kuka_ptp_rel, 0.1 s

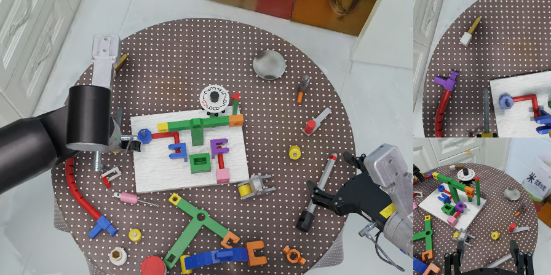R joints -29 48 19 -133 38 42 25, 371 -191 195, 63 55 -54, 66 -75 0, 69. L joints -69 44 83 -98 -148 32 76, 427 177 88, 16 2 -99, 5 -100 -1, 16. Camera 123 -6 1075, 32 2 -95, 6 -100 0

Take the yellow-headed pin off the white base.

L: PTP_REL {A1 1.07, A2 0.06, A3 0.64, A4 3.41, A5 4.69, A6 3.09, A7 -5.75}
L: GRIP(0.0)
